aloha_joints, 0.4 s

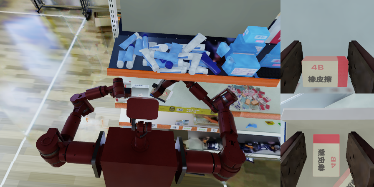R joints 1 79 28 -69 72 81 -13, 522 -78 27, 19 40 -90, 90 -44 0, 31. L joints -5 90 -21 -87 -62 108 -79, 462 153 20, 23 1 -97, 3 -100 0, 34. Camera -167 -1 1029, 55 2 -83, 7 -100 2
[-0.085, 1.568, -0.368, -1.513, -1.077, 1.882, -1.372, 0.46, 0.017, 1.373, 0.495, -1.212, 1.248, 1.409, -0.219, 0.42]

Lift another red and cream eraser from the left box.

[-0.083, 1.560, -0.356, -1.563, -1.042, 1.885, -1.402, 0.30, 0.014, 1.355, 0.501, -1.240, 1.255, 1.397, -0.213, 0.38]
